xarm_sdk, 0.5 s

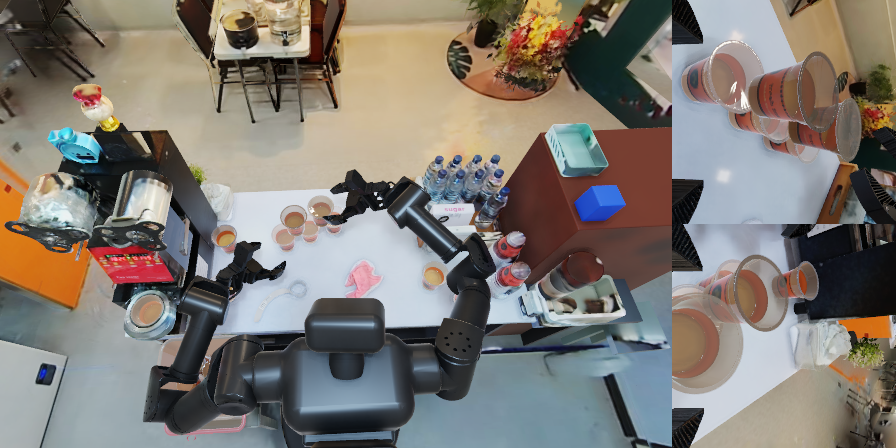R 581 33 215, 21 81 -55, 97 -26 -1, 105. L 436 216 152, 64 -54 -54, -64 -77 0, 105. Camera -93 27 1328, 47 -2 -88, -4 -100 0
right.set_servo_cartesian([581.3, 32.8, 214.9, -179.0, -56.3, 74.1])
right.set_gripper_position(850)
left.set_servo_cartesian([436.0, 216.4, 151.7, -179.8, -57.2, -40.2])
left.set_gripper_position(850)

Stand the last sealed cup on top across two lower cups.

right.set_servo_cartesian([567.9, -3.8, 254.0, -180.0, -56.8, 74.9])
right.set_gripper_position(847)
left.set_servo_cartesian([435.9, 216.4, 151.6, -179.8, -57.2, -40.2])
